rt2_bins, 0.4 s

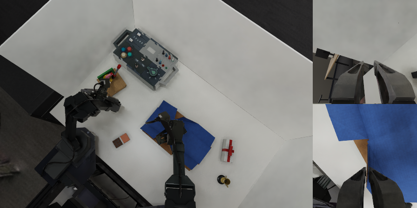R 299 -49 115, -30 -6 -95, 87 -42 -24, 2. L 218 454 133, -19 95 -24, 50 -12 -86, 17. Camera 205 -39 1269, 17 13 -98, 64 -77 1

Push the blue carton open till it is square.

0 132 125 126 143 167 124 255 128 128 128 128 128 128 179
